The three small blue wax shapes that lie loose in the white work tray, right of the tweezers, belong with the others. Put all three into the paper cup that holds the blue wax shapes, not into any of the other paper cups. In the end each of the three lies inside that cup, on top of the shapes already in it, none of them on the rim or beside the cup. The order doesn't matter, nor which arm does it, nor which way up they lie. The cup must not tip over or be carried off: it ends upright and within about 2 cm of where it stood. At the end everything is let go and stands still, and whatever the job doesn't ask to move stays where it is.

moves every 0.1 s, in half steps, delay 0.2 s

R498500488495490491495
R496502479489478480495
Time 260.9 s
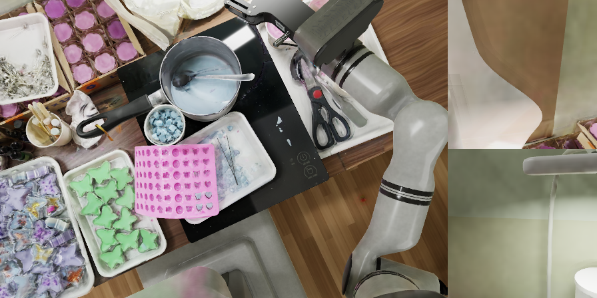C585 R501634327437527573575500566066e546625216 L345661283487556582599502514066e396621182

R495500470489474474490
R494500463490474472490
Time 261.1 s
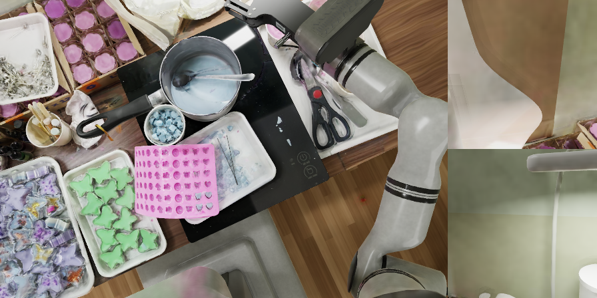C585 R500635325434532569572500569063e548624217 L345661283487556582599502514066e396621182

R493504454487472473490e566458540
R492504451486472472490e562456543
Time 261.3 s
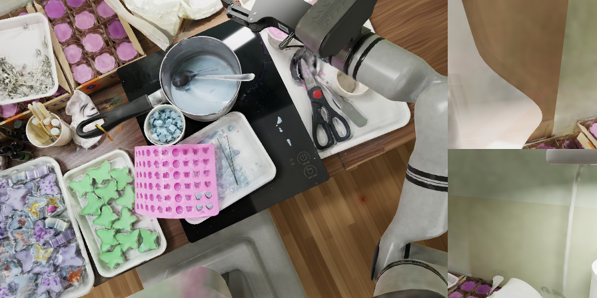C585 R500635321432540561565497576056e555621221 L345661283487556582599502514066e396621182

R493504445486474470490
R492504440488474471490
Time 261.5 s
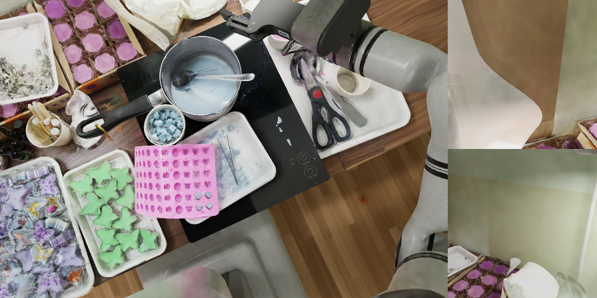C585 R499635316430550551557496582049e561617226 L345661283487556582599502514066e396621182

R494510437488474471490
R495510435488474471490
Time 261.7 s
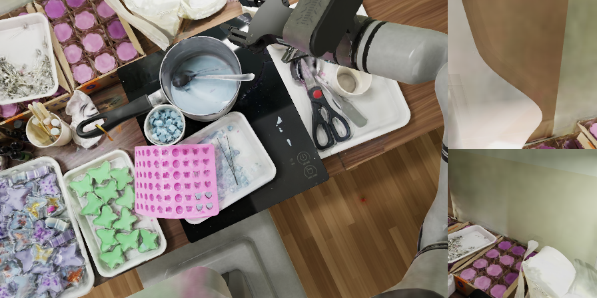C585 R498636310431559542549495587042e566613230 L345661283487556582599502514066e396621182

R496514431488474471490
R496516431488476471490
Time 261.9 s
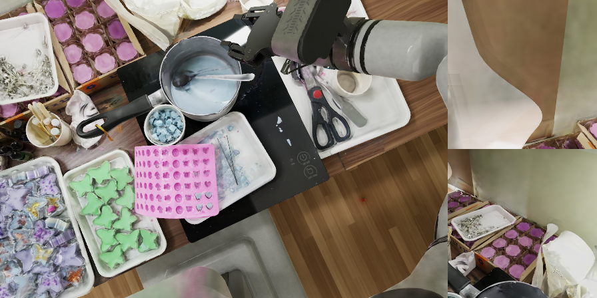C585 R497637303434568533541495591035e569609234 L345661283487556582599502514066e396621182

R499508461494486482492
R500510463494484482495
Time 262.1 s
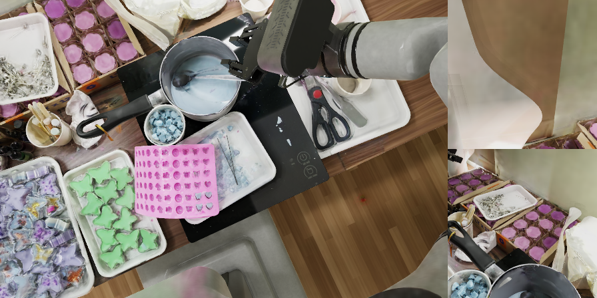C585 R496639296439576524532496595028e570605238 L345661283487556582599502514066e396621182

R502522442491480475500
R500514459494484482500
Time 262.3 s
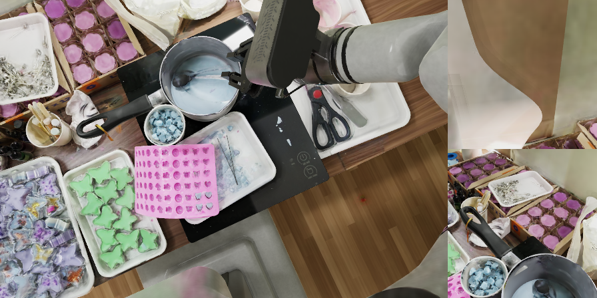C585 R496641290444581517526497597022e571602243 L345661283487556582599502514066e396621182

R503516462494486482500
R504528448493482475500
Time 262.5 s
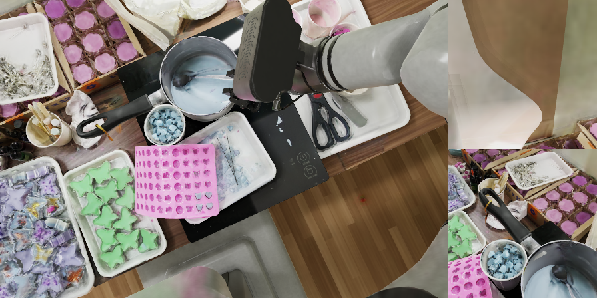C585 R496643285450586511519498598021e570600246 L345661283487556582599502514066e396621182

R502520460497484481500
R503524467497488481500
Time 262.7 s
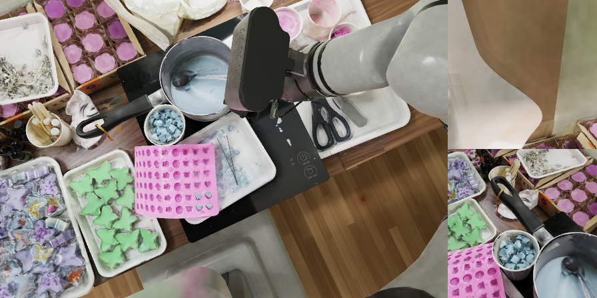C585 R497646279457590505513500599021e569599249 L345661283487556582599502514066e396621182

R508538456495484476500
R505530463497486481500
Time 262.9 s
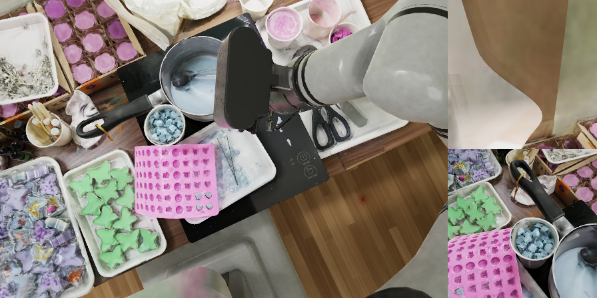C585 R497648276462593503509501600021e568598252 L345661283487556582599502514066e396621182

R503532467499488482500
R504546458498484478500
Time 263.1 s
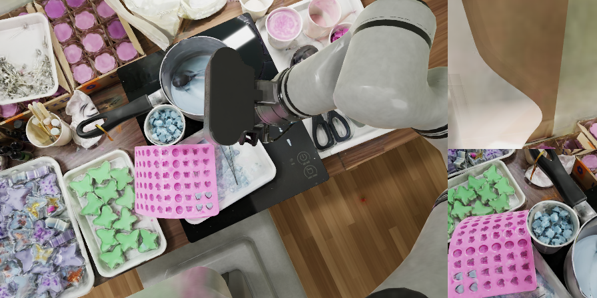C585 R498651272468595500504502600021e566598254 L345661283487556582599502514066e396621182

R502536464498486484500
R502536468500488485500
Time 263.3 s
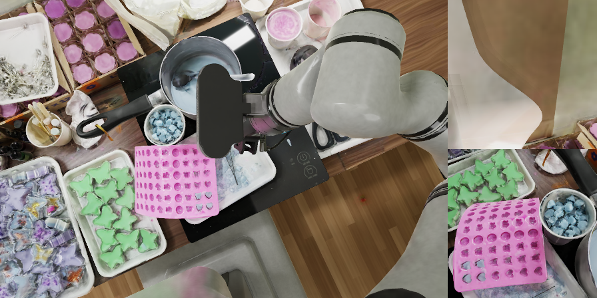C585 R499655268476597498500502600021e563599256 L345661283487556582599502514066e396621182

R507544468501488481500
R504540469502488484500e474504515
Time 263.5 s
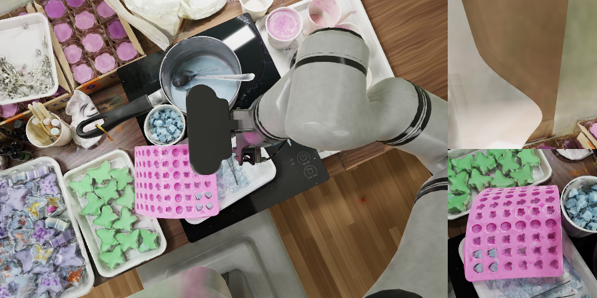C585 R500661264484599496495503600021e559601258 L345661283487556582599502514066e396621182

R500520485501494492500e490494513
R502516490502494494500
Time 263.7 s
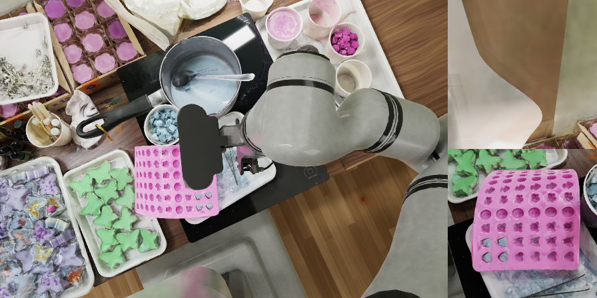C585 R501665260491599496491504600021e557602259 L345661283487556582599502514066e396621182

R505520489505494493500
R502520484503494493500
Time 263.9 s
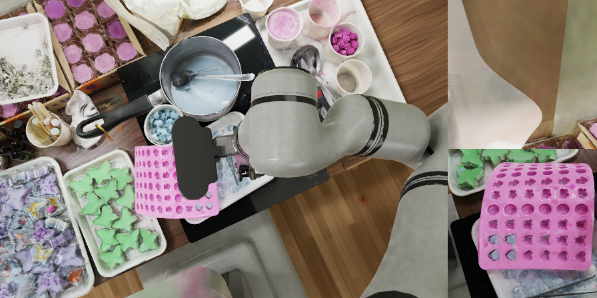C585 R501666259492600496489503599021e556602260 L345661283487556582599502514066e396621182

R501516487502496494500
R500512489503496497500e495498507
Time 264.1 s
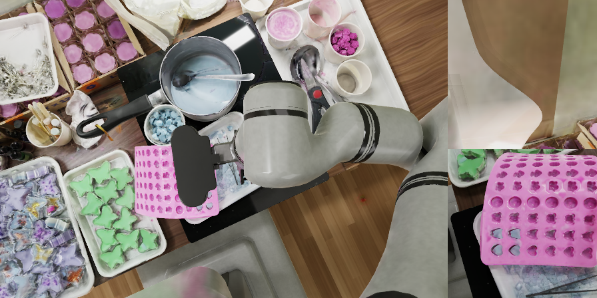C585 R501668258495600497487502599021e555603260 L345661283487556582599502514066e396621182

R499512491503496497500e497494507
R502510496
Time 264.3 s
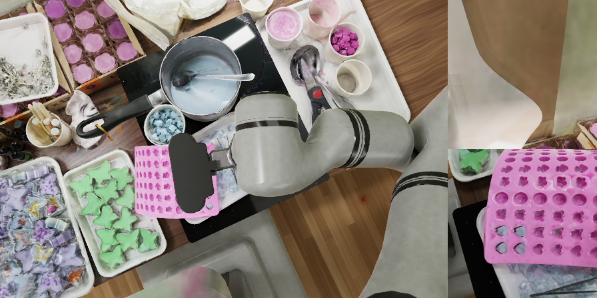C585 R502670256497600498486502599021e554603260 L345661283487556582599502514066e396621182

R502510496502498496500
R501510492502498496500
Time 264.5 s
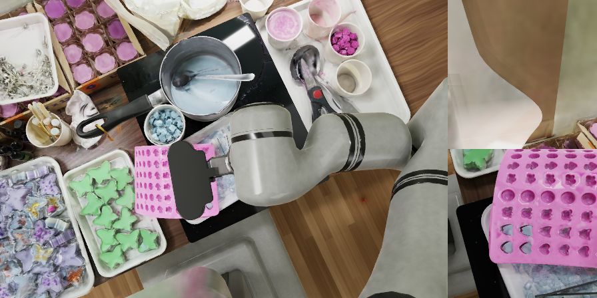C585 R502672255498600499484500599021e553603261 L345661283487556582599502514066e396621182

R499506493
hold
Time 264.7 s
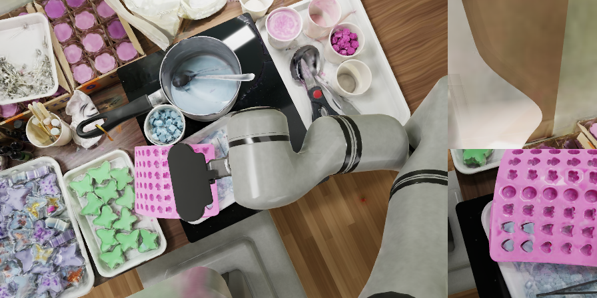C585 R502672255500600500484500599021e553603261 L345661283487556582599502514066e396621182

hold
hold
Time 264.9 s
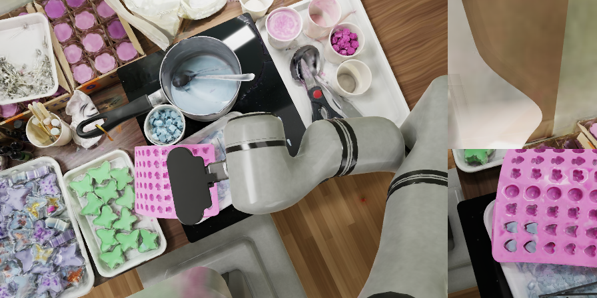C585 R502673254500600500483500599021e552604260 L345661283487556582599502514066e396621182

R500508500
R497514501
R497516501
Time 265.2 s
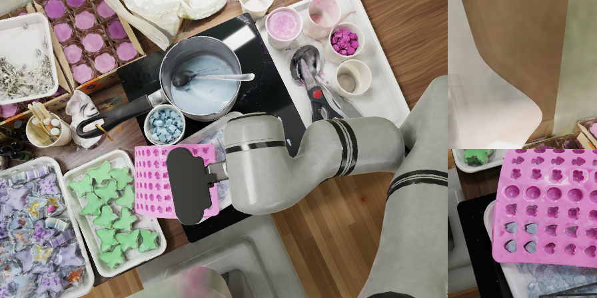C585 R502673254500600500483500599021e552604260 L345661283487556582599502514066e396621182

R496516500
R497516501
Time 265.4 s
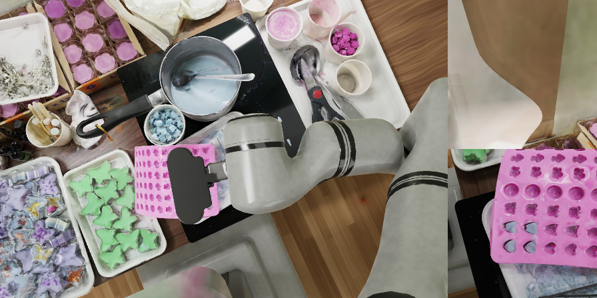C585 R502675255500600500483500599021e553604260 L345661283487556582599502514066e396621182

R497516501
R500510500
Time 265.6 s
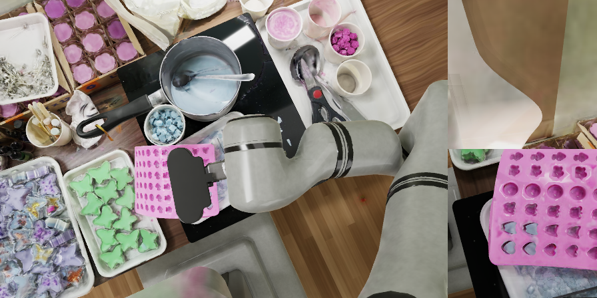C585 R502676255500600500483500599021e553605259 L345661283487556582599502514066e396621182

R500510500
R500512500
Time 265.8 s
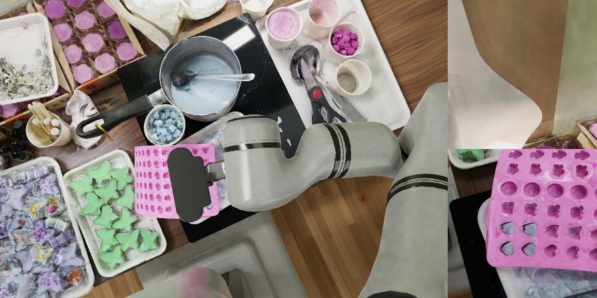C585 R502678255500600500484500599021e553605259 L345661283487556582599502514066e396621182

R498510499
R498508499498500499495
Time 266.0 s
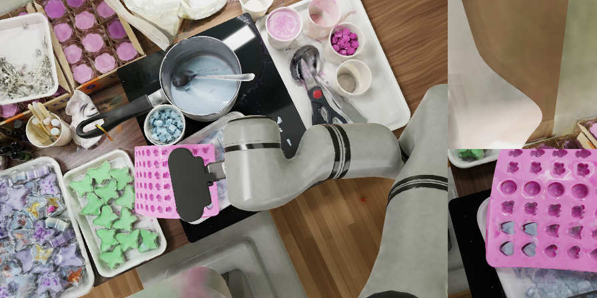C585 R502679255500600500483500599021e553605258 L345661283487556582599502514066e396621182

R498508499500500500495
R498506499500500500492
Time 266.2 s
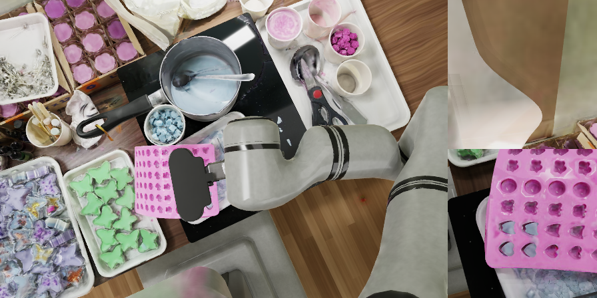C585 R502680255500600500484500599020e553606258 L345661283487556582599502514066e396621182

R498506499500500500494
R498504499500500500493
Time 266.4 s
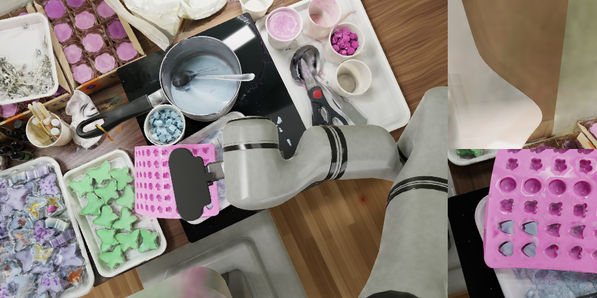C585 R502680255500600500483500599014e553606258 L345661283487556582599502514066e396621182

R499502502500500500494
R499502502500500500495
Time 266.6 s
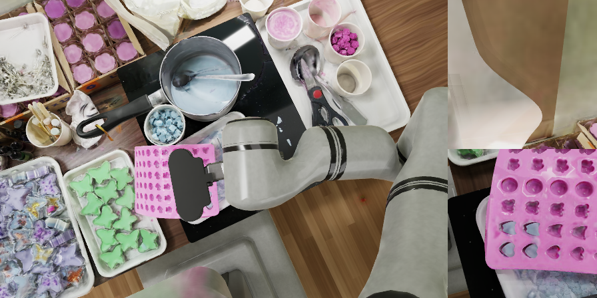C585 R502680255500600500483500599011e553606258 L345661283487556582599502514066e396621182

R500502500500500500495
R500502500500500500495
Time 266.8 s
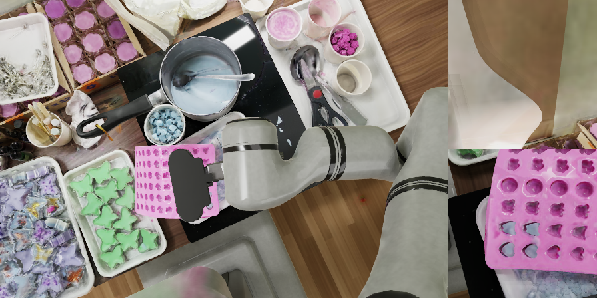C585 R502680255500600500483500599011e553606258 L345661283487556582599502514066e396621182

R499502502500500500505
hold
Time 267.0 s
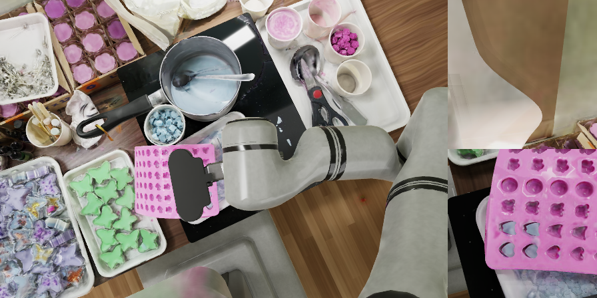C585 R502680255500600500483500599011e553606258 L345661283487556582599502514066e396621182

hold
hold
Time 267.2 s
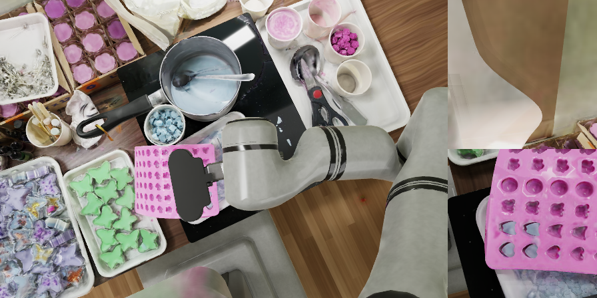C585 R502680255500600500483500599011e553606258 L345661283487556582599502514066e396621182

R484462508
R468422515
R444414526
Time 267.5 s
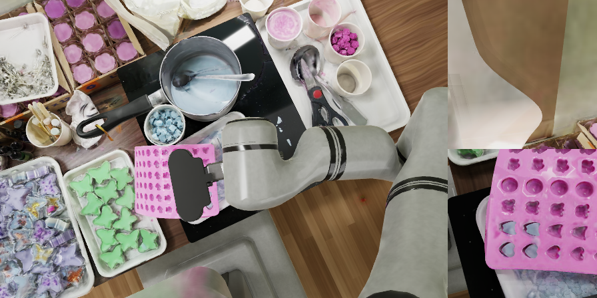C585 R502679255501600500484501599011e552606259 L345661283487556582599502514066e396621182

R431426530
R429444531e427446556
